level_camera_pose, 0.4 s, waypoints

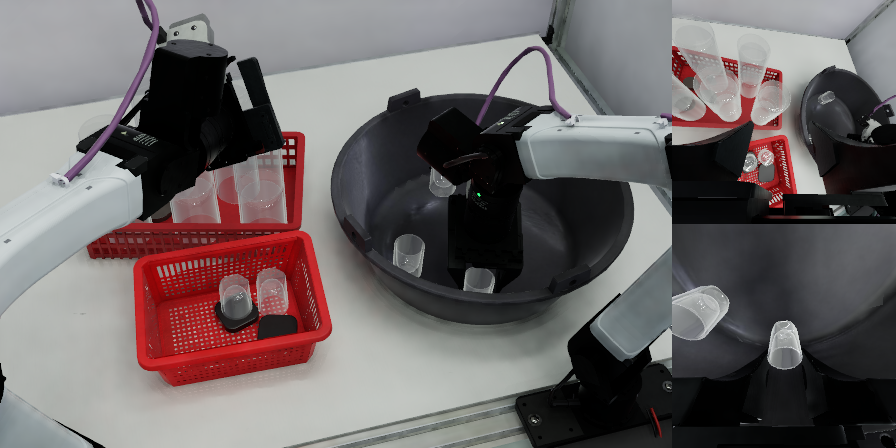R 183 830 687, 3 97 23, 100 -1 -9, 40. L -110 634 753, 15 40 91, 94 -35 0, 77. Camera 885, 0 72 69, 100 0 0
R546708422503597523600499491040 L472658438515540591594465500077

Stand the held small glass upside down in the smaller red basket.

R536675423470595513594531489000 L475650427559517579559424472075
